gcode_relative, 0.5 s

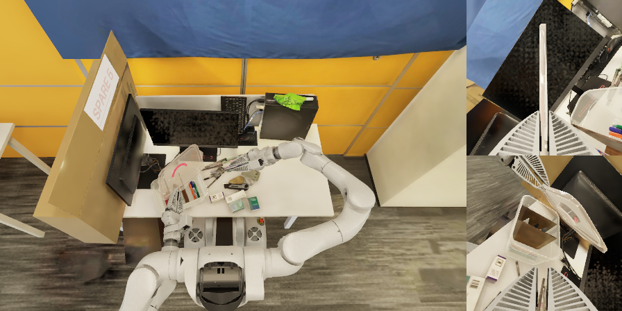R 475 -49 289, 6 79 -61, 74 37 56, 13. L 366 212 259, 99 0 -13, -11 -58 -81, 10. Camera -130 -25 1473, 49 -2 -87, -3 -100 1

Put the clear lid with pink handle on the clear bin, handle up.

T1 G91 G1 X0.4 Y0.0 Z0.1 A0.0 B0.0 C0.0 S16.0
T2 G91 G1 X-13.3 Y12.7 Z-36.6 A18.1 B2.2 C-0.6 S0.0
